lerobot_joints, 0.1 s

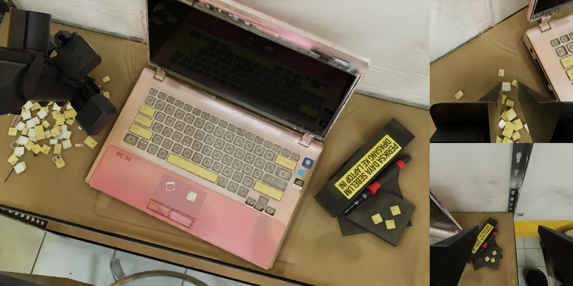R joints 0 71 73 -44 -1 0, 356 -311 263, 74 1 -67, 0 -100 -1, 85. L joints 5 107 66 -25 18 35, 416 291 34, 41 -28 -87, -56 -83 0, 20. Camera 127 -4 877, 27 7 -96, 25 -97 0
{"right_j1.pos": -0.4, "right_j2.pos": 71.3, "right_j3.pos": 73.0, "right_j4.pos": -43.9, "right_j5.pos": -0.8, "right_j6.pos": 0.2, "right_grip.pos": 99, "left_j1.pos": 4.9, "left_j2.pos": 106.5, "left_j3.pos": 65.5, "left_j4.pos": -25.0, "left_j5.pos": 18.4, "left_j6.pos": 34.9, "left_grip.pos": 24}

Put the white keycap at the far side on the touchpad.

{"right_j1.pos": -0.4, "right_j2.pos": 71.3, "right_j3.pos": 73.0, "right_j4.pos": -43.9, "right_j5.pos": -0.8, "right_j6.pos": 0.2, "right_grip.pos": 99, "left_j1.pos": 5.3, "left_j2.pos": 107.1, "left_j3.pos": 65.6, "left_j4.pos": -24.2, "left_j5.pos": 18.3, "left_j6.pos": 35.0, "left_grip.pos": 23}
